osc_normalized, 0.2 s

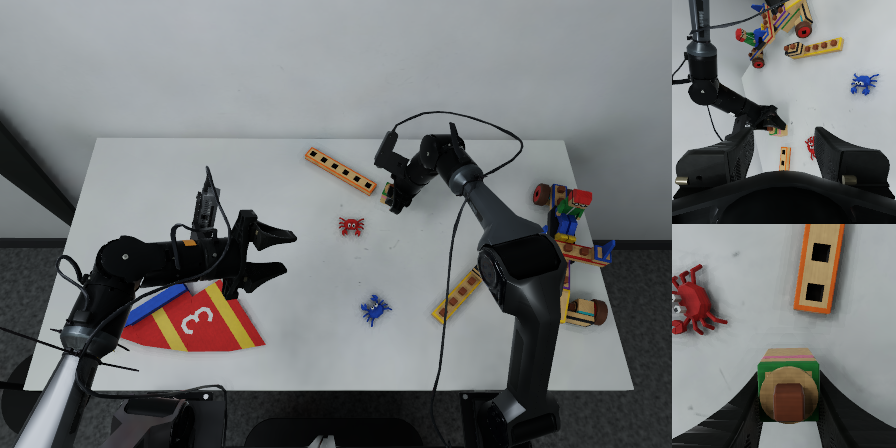R 457 -123 57, 12 25 -96, 91 -41 0, 31. L 230 92 282, 29 -81 -52, -58 28 -77, 53. Camera -4 14 884, 42 -1 -91, 1 -100 1

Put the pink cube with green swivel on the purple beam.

[0.002, -0.113, 0.055, -0.002, -0.002, -0.087, 0.68, 0.000, 0.000, 0.000, 0.000, 0.000, 0.000, -0.04]
